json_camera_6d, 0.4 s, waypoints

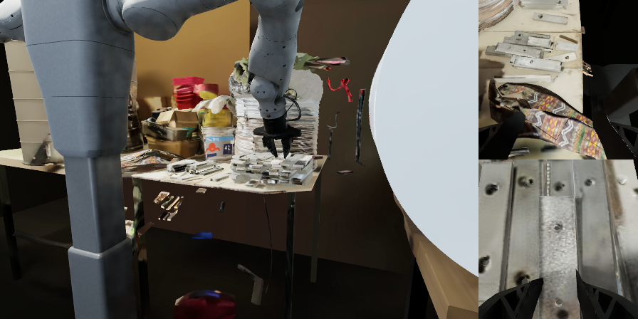R 136 -10 908, 22 78 59, 89 9 -44, 30. L -453 -279 1089, 54 84 -6, -37 17 -91, 59. Camera 248, 0 -98 -18
{"right": {"position": [0.136, -0.010, 0.908], "rotation": [0.395, -0.622, 0.676, 0.893, 0.086, -0.443], "gripper": 0.030}, "left": {"position": [-0.453, -0.279, 1.089], "rotation": [0.754, -0.519, -0.403, -0.370, 0.172, -0.913], "gripper": 0.059}}

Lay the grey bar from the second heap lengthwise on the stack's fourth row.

{"right": {"position": [0.127, -0.034, 0.906], "rotation": [0.398, -0.649, 0.648, 0.885, 0.085, -0.458], "gripper": 0.044}, "left": {"position": [-0.453, -0.279, 1.089], "rotation": [0.754, -0.519, -0.403, -0.369, 0.173, -0.913], "gripper": 0.060}}
